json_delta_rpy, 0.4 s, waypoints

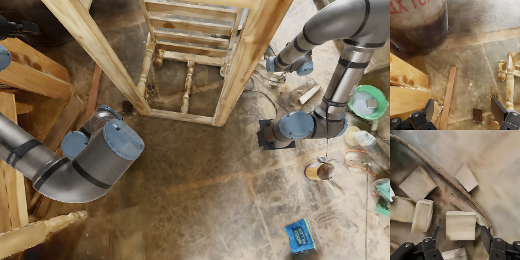R 425 -610 35, 0 0 -100, -48 -88 0, 66. L 378 522 605, 48 -1 -88, 0 -100 2, 88. Camera -151 -25 1229, 20 -1 -98, -10 -100 -1

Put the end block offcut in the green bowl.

{"right": {"position": {"x": 1.2, "y": -0.6, "z": -9.9}, "rotation": {"roll": -0.4, "pitch": -0.1, "yaw": 0.4}, "grip": 0.30}}
